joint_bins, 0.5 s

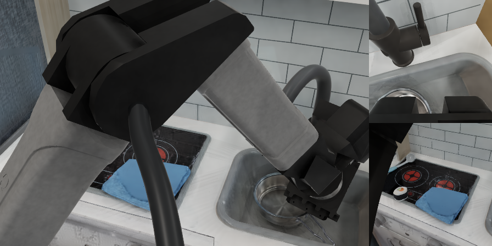R joints -43 130 77 2 -23 -17, 407 -303 37, 70 -11 -71, -25 -96 -10, 6. Camera -118 -270 570, 76 26 -60, 32 -95 0

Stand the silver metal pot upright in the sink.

129 131 129 127 128 129 0
